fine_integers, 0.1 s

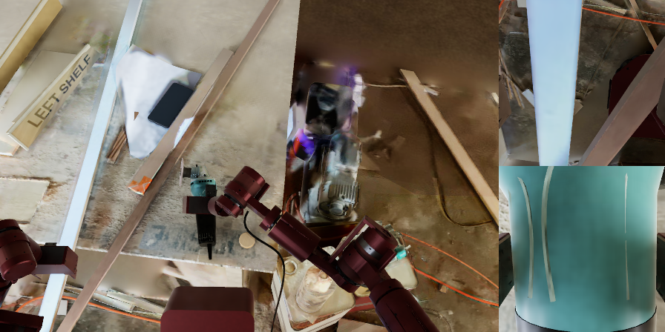R 530 70 44, 38 27 -88, 8 -96 -26, 63. L 330 420 81, -2 1 -100, 2 -100 -1, 74. Camera 48 -46 1180, 47 0 -88, 1 -100 1
53023,6976,4435,-28123,-444,-5761,6349,33025,41997,8061,-31351,-274,273,7390

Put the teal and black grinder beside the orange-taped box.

53033,6959,4118,-28118,-474,-5758,2295,33025,41997,8061,-31354,-275,270,7390
